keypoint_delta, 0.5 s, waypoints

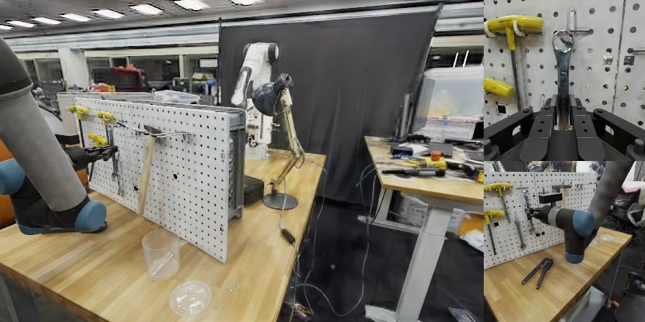R -437 213 775, 34 0 94, 94 0 -34, 13. Camera 468, 1 30 95, 100 -2 0

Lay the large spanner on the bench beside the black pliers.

R483497475512500495488500504
